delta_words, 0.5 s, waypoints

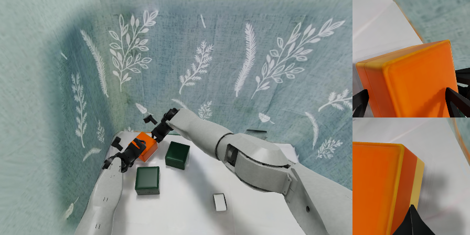R -122 766 520, -55 84 -2, 42 30 86, 0. L -188 759 460, 24 62 75, 61 -70 38, 90. Base. Camera 837, 0 75 66, 100 0 0

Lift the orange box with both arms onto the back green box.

R left 1 up 16 near 3 tipaway 0 L up 17 near 2 tipaway 0 close 1 B500500500
